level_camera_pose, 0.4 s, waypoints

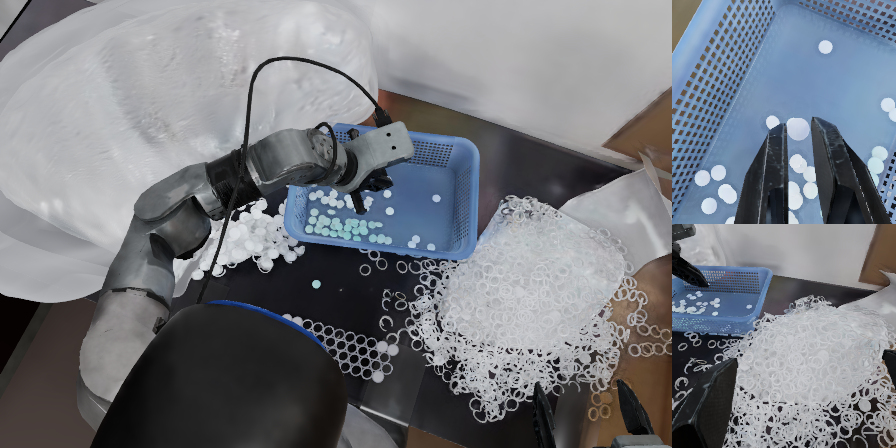R 263 573 10, -2 28 96, 100 1 2, 82. L 72 683 307, 60 78 19, 30 0 -95, 11. Camera 753, 0 94 33, 100 0 0
R566643253498528596600501502082 L518671327560578519530500405011

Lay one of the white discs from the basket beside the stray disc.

L509659306568573509514499401000
